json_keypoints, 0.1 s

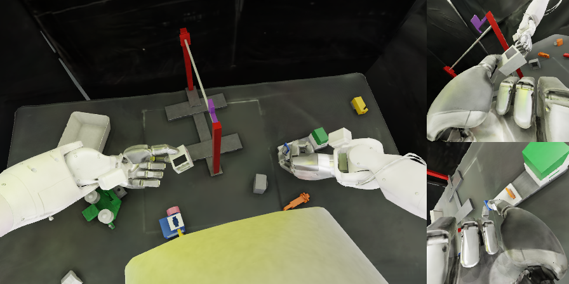R 454 -234 53, 85 19 -48, 19 -98 -4, 1, tips -42 -91 191, -40 -97 191, -27 -77 97, -7 -79 92, 11 -86 81. L 432 73 179, -12 -95 27, -16 -25 -95, 26, tips -47 76 195, -48 112 195, -27 78 98, -5 80 94, 13 86 84. Camera 171 32 800, 41 -7 -91, -17 -99 0
{"right": {"points": [351.4, -256.1, 110.7, 451.9, -223.1, 53.0, 456.0, -244.0, 52.1], "thumb": [-42.3, -90.9, 191.0], "index": [-40.2, -96.8, 190.7], "middle": [-27.2, -76.9, 96.6], "ring": [-7.4, -79.2, 91.6], "little": [11.3, -86.3, 81.5]}, "left": {"points": [446.4, 187.4, 146.4, 428.5, 67.0, 157.4, 435.8, 78.5, 200.8], "thumb": [-47.3, 76.2, 194.8], "index": [-48.2, 112.1, 194.8], "middle": [-26.6, 77.9, 98.5], "ring": [-5.5, 79.5, 93.5], "little": [12.5, 85.5, 84.1]}}

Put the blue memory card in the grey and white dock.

{"right": {"points": [351.3, -256.3, 106.6, 451.9, -223.9, 48.8, 455.8, -243.5, 48.0], "thumb": [-42.3, -90.8, 191.1], "index": [-40.2, -96.9, 190.8], "ring": [-7.5, -79.2, 91.5]}, "left": {"points": [446.5, 187.4, 146.3, 430.6, 70.3, 169.4, 433.7, 75.3, 188.5], "thumb": [-47.3, 76.0, 194.9], "index": [-48.2, 111.9, 194.8], "ring": [-5.4, 79.5, 93.6]}}
